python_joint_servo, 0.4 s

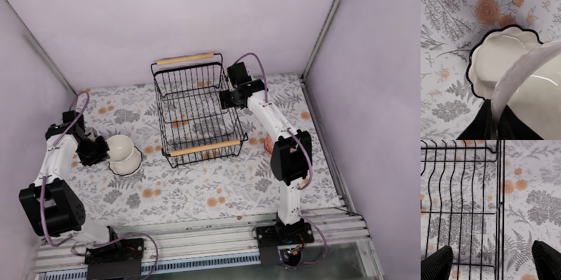R joints 17 115 108 -49 2 8, 496 -167 186, 53 12 -84, 15 -99 -4, 70. L joints 10 94 76 -64 11 -17, 320 330 132, 17 -16 -97, 43 -88 22, 6. Camera -128 -38 1000, 48 -3 -87, -9 -100 -2
right.servo_j([0.296, 2.011, 1.885, -0.862, 0.042, 0.135])
right.gripper.move(0.070)
left.servo_j([0.182, 1.642, 1.322, -1.113, 0.190, -0.294])
left.gripper.move(0.006)

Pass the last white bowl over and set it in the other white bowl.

right.servo_j([0.293, 1.991, 1.849, -0.832, 0.090, 0.126])
left.servo_j([0.183, 1.627, 1.323, -1.126, 0.195, -0.320])
left.gripper.move(0.000)
